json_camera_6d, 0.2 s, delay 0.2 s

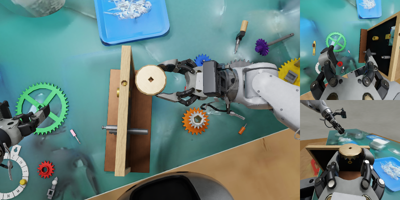R 22 -44 706, -99 -5 -11, 3 -99 16, 63. L -277 24 704, 17 -46 87, 97 -7 -23, 85. Camera 946, 0 -18 -98
{"right": {"position": [0.022, -0.044, 0.706], "rotation": [0.114, -0.154, -0.981, 0.031, -0.987, 0.159], "gripper": 0.063}, "left": {"position": [-0.277, 0.024, 0.704], "rotation": [-0.165, -0.886, -0.433, 0.971, -0.069, -0.230], "gripper": 0.085}}

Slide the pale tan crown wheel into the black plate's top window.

{"right": {"position": [0.026, -0.036, 0.736], "rotation": [0.119, -0.170, -0.978, 0.033, -0.984, 0.175], "gripper": 0.023}, "left": {"position": [-0.294, 0.042, 0.718], "rotation": [-0.180, -0.871, -0.457, 0.968, -0.074, -0.241], "gripper": 0.086}}
